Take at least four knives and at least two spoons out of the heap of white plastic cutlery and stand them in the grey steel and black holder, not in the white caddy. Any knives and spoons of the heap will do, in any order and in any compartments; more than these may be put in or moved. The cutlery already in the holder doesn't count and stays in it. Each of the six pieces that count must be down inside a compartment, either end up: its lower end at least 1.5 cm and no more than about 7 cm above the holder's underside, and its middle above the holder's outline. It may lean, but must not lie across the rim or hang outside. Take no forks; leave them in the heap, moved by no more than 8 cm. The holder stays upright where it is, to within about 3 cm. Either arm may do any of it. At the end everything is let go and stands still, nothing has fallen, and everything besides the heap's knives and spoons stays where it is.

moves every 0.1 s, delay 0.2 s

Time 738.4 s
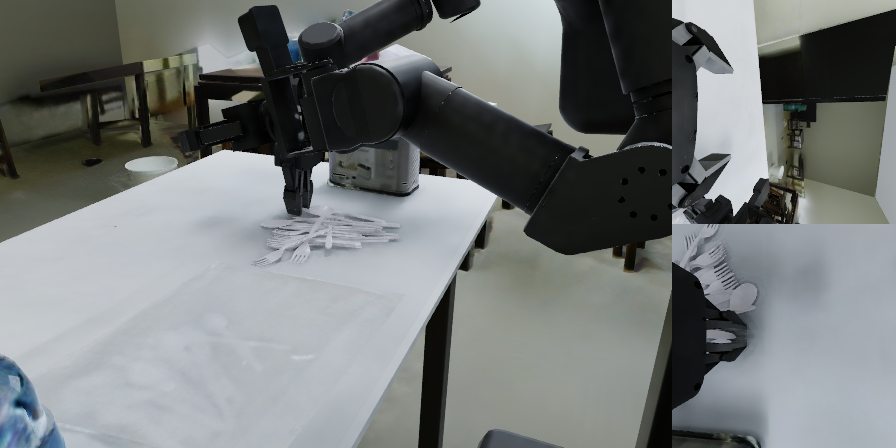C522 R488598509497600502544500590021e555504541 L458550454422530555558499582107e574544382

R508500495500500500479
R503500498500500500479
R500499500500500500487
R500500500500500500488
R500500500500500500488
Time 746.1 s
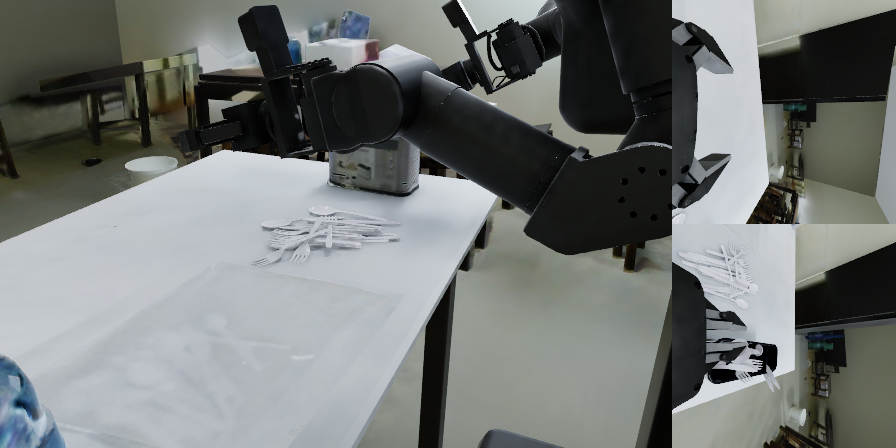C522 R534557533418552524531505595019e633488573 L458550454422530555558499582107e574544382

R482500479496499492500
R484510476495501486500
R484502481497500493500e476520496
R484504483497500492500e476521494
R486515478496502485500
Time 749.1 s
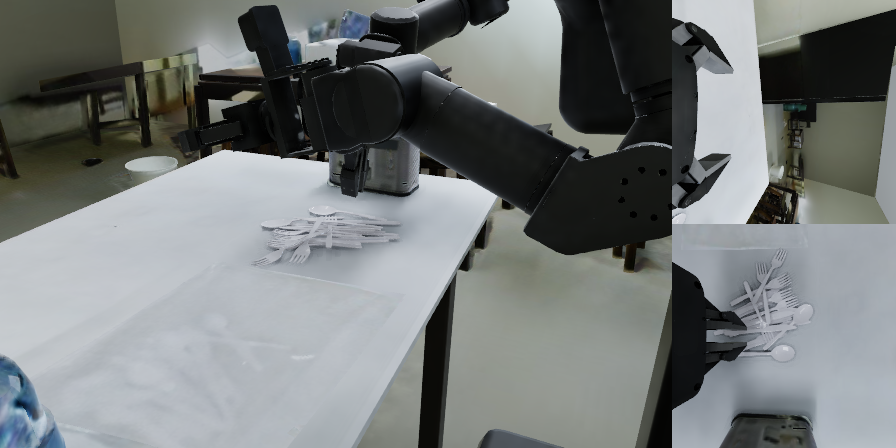C522 R511584495490599505540500592019e570507555 L458550454422530555558499582107e574544382

R470507503504496511500
R475507503503496509500
R477509504504496508500
R470511505505496511500
R480508503503497508500
R493513502501499503500
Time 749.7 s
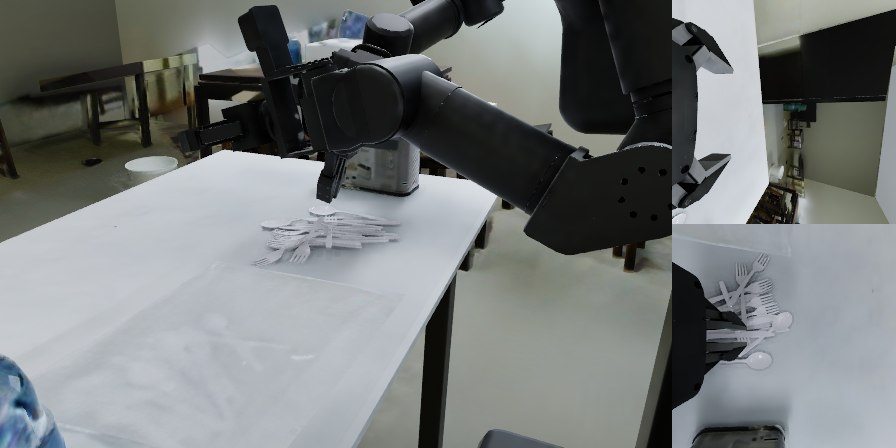C522 R498588496473596509534500594019e568508552 L458550454422530555558499582107e574544382

R496520501
R499522500
R500517500
R501511500
R501508500
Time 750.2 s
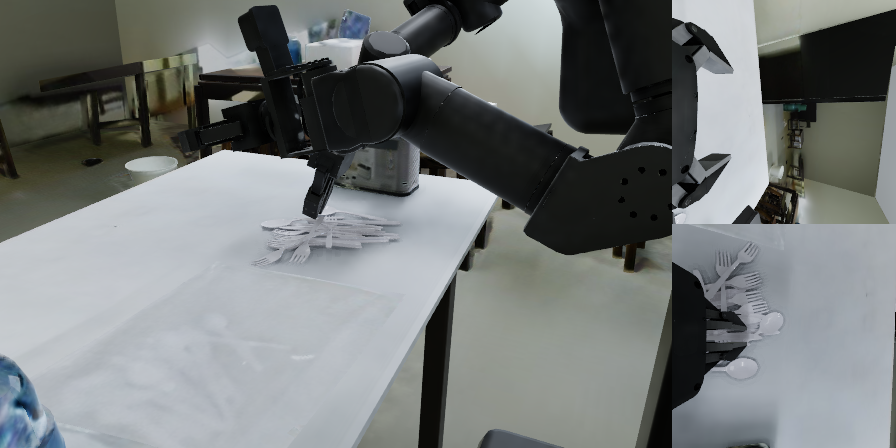C522 R494595497468594510532501595019e566510549 L458550454422530555558499582107e574544382

R501505500
R500503500
R500502500500500501481
R500501499500500501481
R502501499500500500487
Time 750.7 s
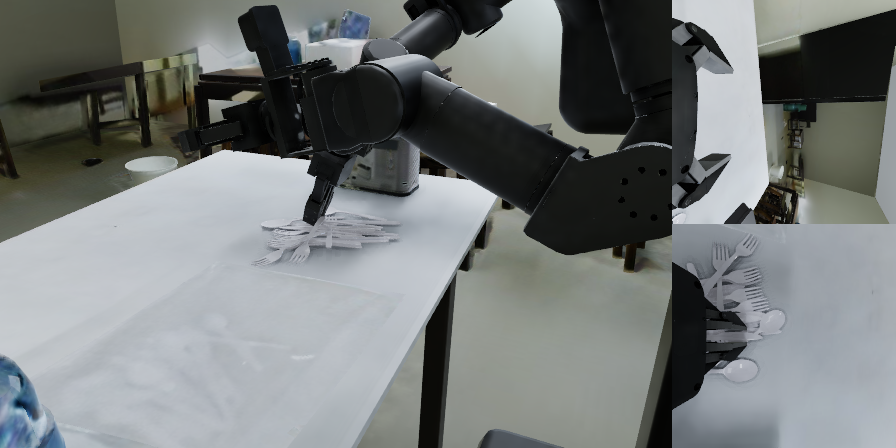C522 R494598497468594511532500595016e566511548 L458550454422530555558499582107e574544382

R502501500500500499487
R502501500500500499487
R500496502
R498490504
R500478503
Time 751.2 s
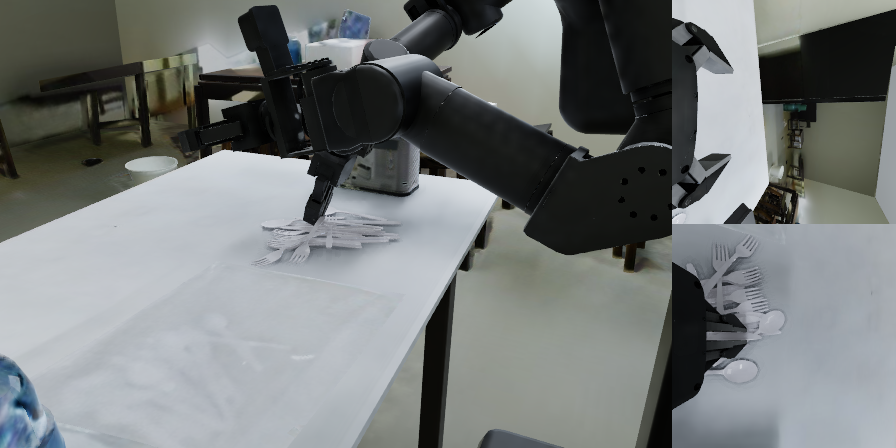C522 R494598497468594510532501595013e566511548 L458550454422530555558499582107e574544382

R503469500
R515469494
R524472491
R518484492
R505494496
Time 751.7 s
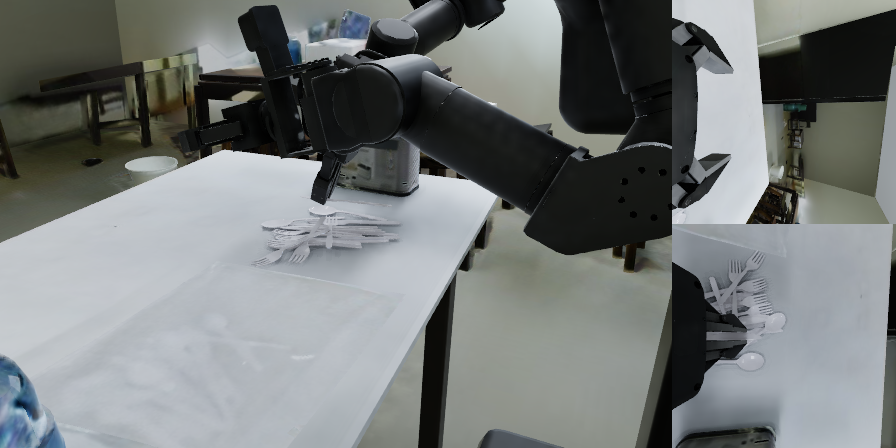C522 R499587497468594511533500595013e568508553 L458550454422530555558499582107e574544382

R499498501
R499499501
R499499501
R498499500
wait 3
R505484509502500509490
R510469518505499517490
R519466521505499518490
R519466520504499517490
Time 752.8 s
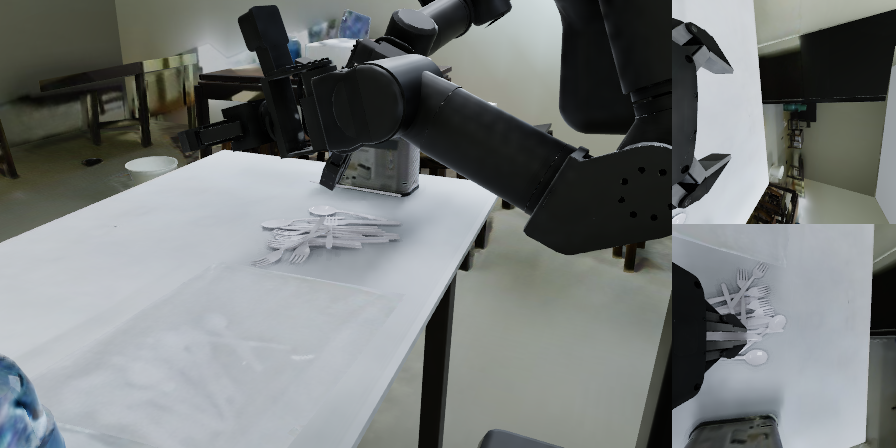C522 R502579498459590513532501595013e574507557 L458550454422530555558499582107e574544382

R519466520504499517490
R517465521505500518490
R518466520505500518490
R519466520504500518490
R519468521504499517490
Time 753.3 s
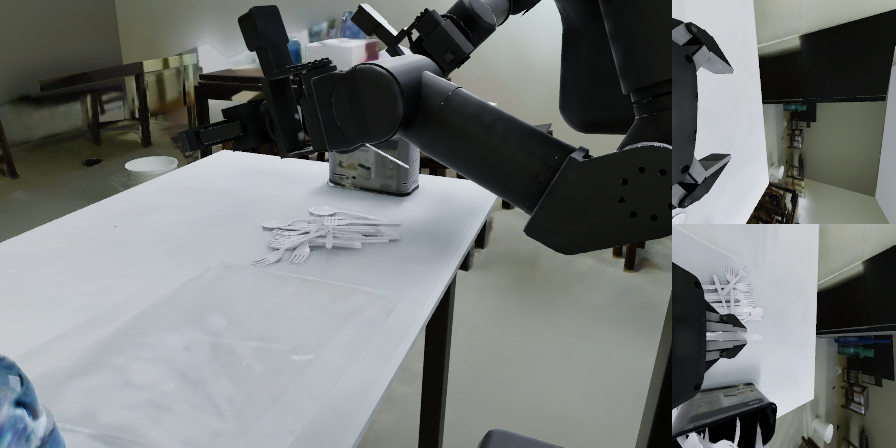C522 R509560509430569521531503595013e592503568 L458550454422530555558499582107e574544382

R519469522504499517490
R519472523505500517490e547492505
R520476523505500517490e546492502
R521480525504500517490
R521483527504500517490
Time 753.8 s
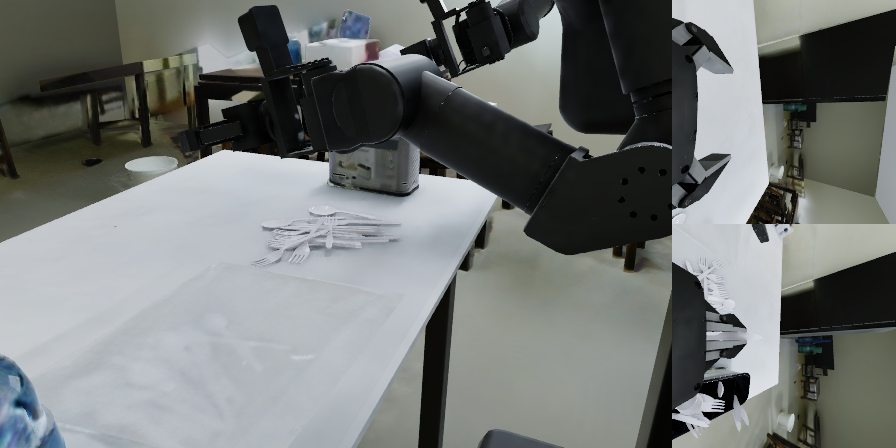C522 R516542521411538524528504596013e613497573 L458550454422530555558499582107e574544382

R522489529505501517490
R522492530505501517490
R514500518503500508490
R513499519504500508490
R516490524504500516490
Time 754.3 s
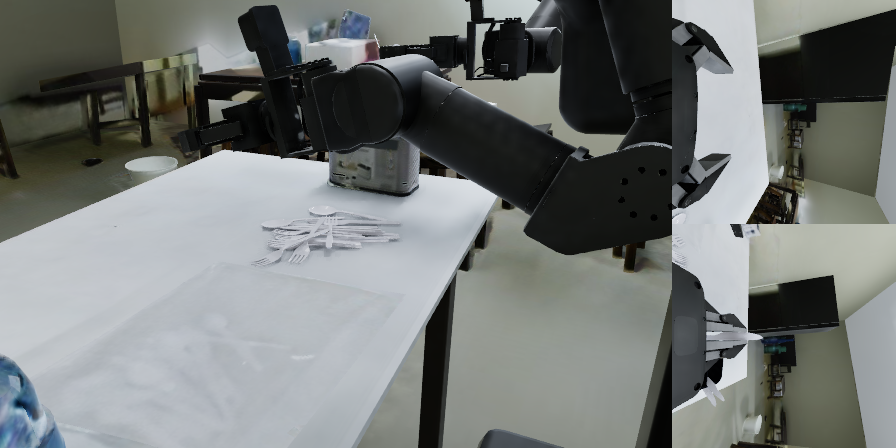C522 R525532533404506526526506596013e627493573 L458550454422530555558499582107e574544382

R518504526504501514490
R515514520504500510490
R510526510502500506490
R505536504
R502530498e497523491
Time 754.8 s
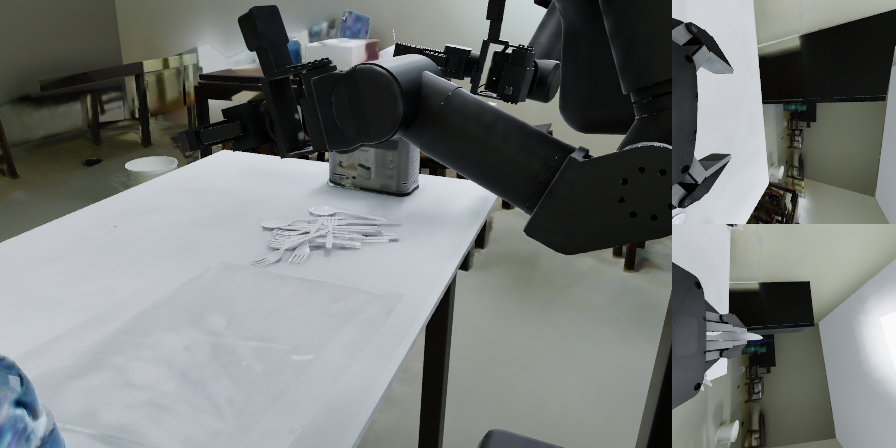C522 R533532543405483525525506597013e628495572 L458550454422530555558499582107e574544382

R503529498e500522490
R504531499
R503531499
R501517500
R501514499
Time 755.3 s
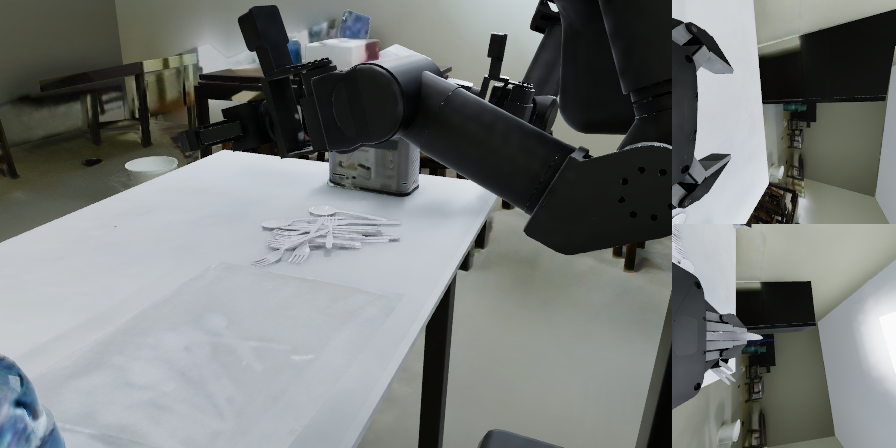C522 R534548543405482526525506597013e625506567 L458550454422530555558499582107e574544382

R501515499
R501516499e503513491
R501512500e505511492
R502511500
R501509499
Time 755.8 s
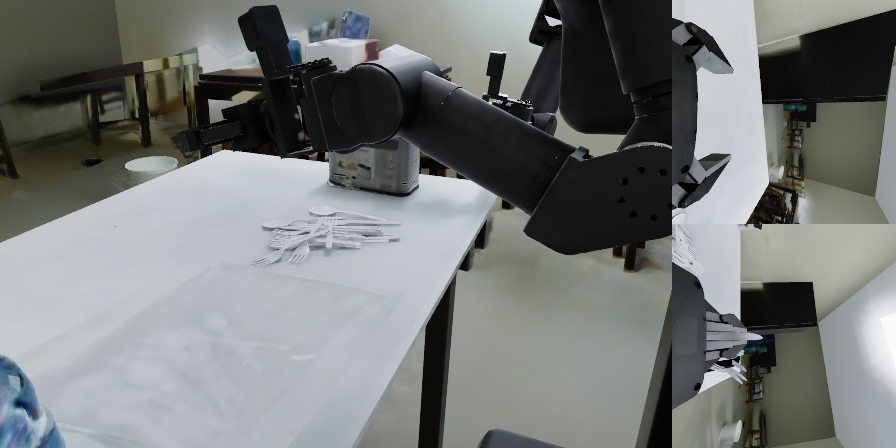C522 R534555543405482525525506597013e623512564 L458550454422530555558499582107e574544382

R501508499
R501508500
R501508499
R501505499
R500503500501500500514
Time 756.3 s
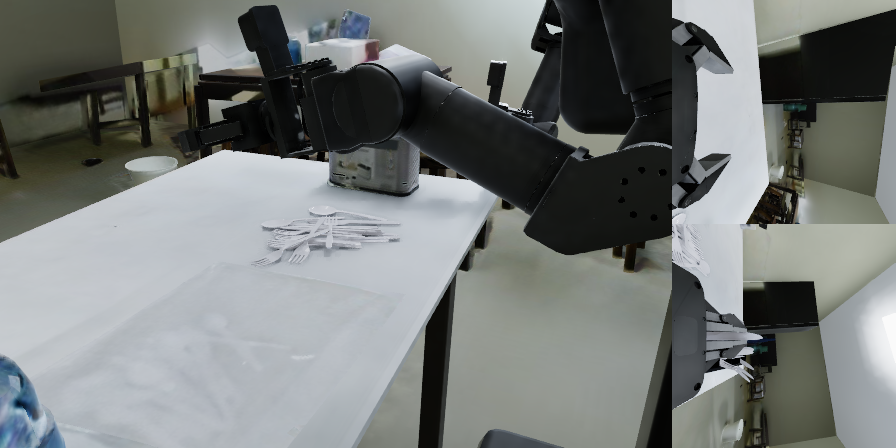C522 R535559543405482526525506597013e624515562 L458550454422530555558499582107e574544382

R500501500501500500511e505502497
R500501500500500500510e505502498
hold
hold
hold
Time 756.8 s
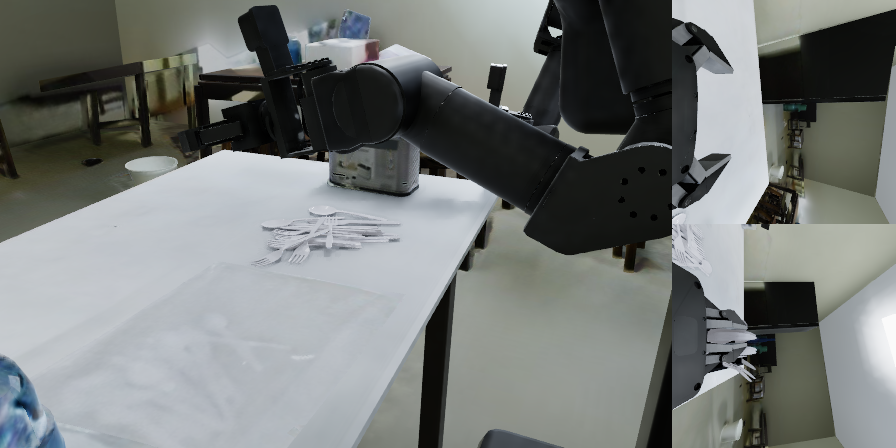C522 R535560543405482525525505597023e624516561 L458550454422530555558499582107e574544382

hold
hold
hold
hold
hold
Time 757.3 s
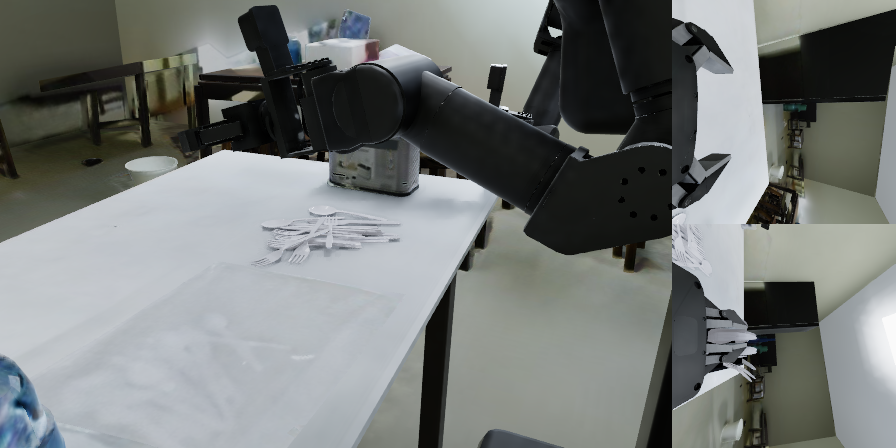C522 R535560543405482525525506597023e625516561 L458550454422530555558499582107e574544382

R508490496
R517480491500500499500
R517481492498501493500
R513488494496502487500
R510492494495502484540
R509493495494501484540
